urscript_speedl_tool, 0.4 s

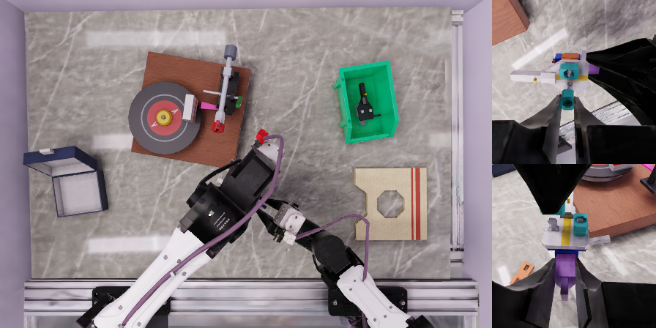R 18 758 -90, -86 12 50, 51 2 86, 20. L -17 699 -74, 19 98 10, 85 -12 -51, 13. Camera 856, -1 100 0, 100 1 0

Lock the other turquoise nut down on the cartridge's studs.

speedl(in_tool([0.000, 0.000, 0.000, 0.00, 0.00, 0.00]), a=5) # right
rq_move(255) # right
speedl(in_tool([-0.003, 0.003, 0.009, 0.00, 0.00, 0.00]), a=5) # left
rq_move(255) # left
